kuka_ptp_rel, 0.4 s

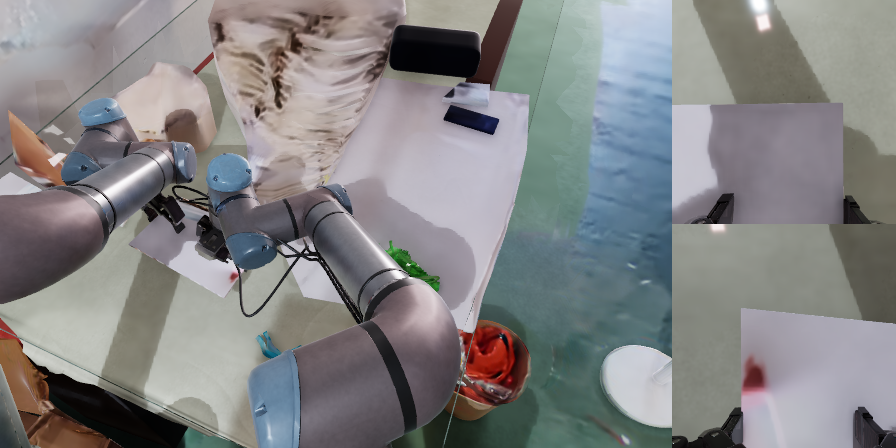R joints 129 -46 70 -123 -82 50, 510 351 61, 3 20 -98, 17 96 20, 87. L joints 106 -62 94 -115 -100 33, 553 526 65, -6 -20 -98, 27 94 -21, 87. Camera 7 -44 953, 59 17 -79, 28 -96 0

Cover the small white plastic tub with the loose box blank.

R: PTP_REL {A1 -0.80, A2 -3.79, A3 1.89, A4 1.97, A5 0.12, A6 -0.80}
L: PTP_REL {A1 1.28, A2 -0.52, A3 -4.14, A4 4.80, A5 0.17, A6 1.26}
L: GRIP(87.6)
